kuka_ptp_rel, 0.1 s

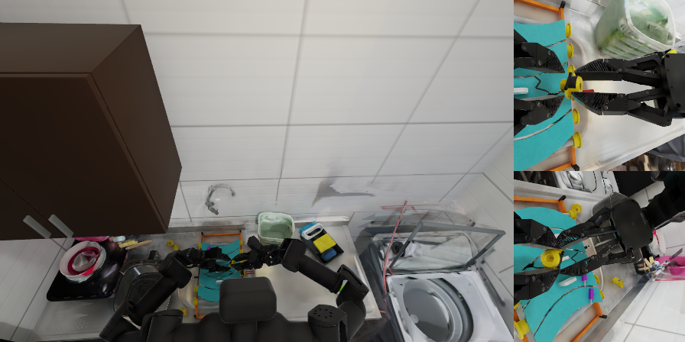R joints -43 -43 57 -117 -51 45 22, 374 62 188, 7 80 -59, 96 -22 -18, 29. L joints -10 47 -23 -128 -5 37 -64, 379 98 161, 15 -64 -76, -98 -3 -17, 35. Camera -107 -14 1352, 70 -3 -72, -1 -100 3

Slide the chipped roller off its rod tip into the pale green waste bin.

R: PTP_REL {A1 0.07, A2 -0.85, A3 -1.59, A4 -0.96, A5 -2.40, A6 1.65, A7 -2.38}
R: GRIP(0.1)
L: PTP_REL {A1 0.83, A2 1.22, A3 1.91, A4 -1.03, A5 1.32, A6 -0.02, A7 -0.60}
